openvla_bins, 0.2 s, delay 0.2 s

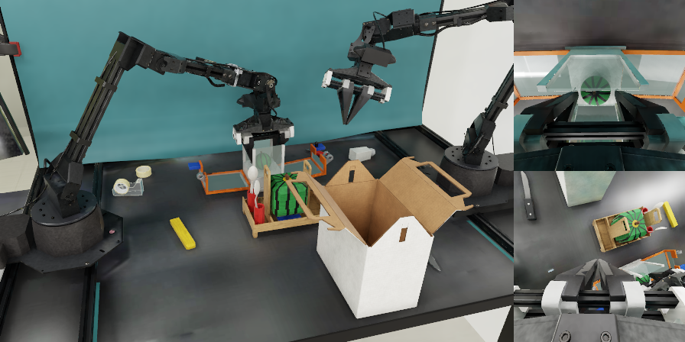R 207 -119 1032, -25 97 0, -97 -25 -6, 0. L 17 -33 1186, 0 87 50, 96 -15 25, 55. Camera 627, 0 -87 -49

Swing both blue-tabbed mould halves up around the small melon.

132 124 135 123 138 145 0 127 108 116 131 130 128 235
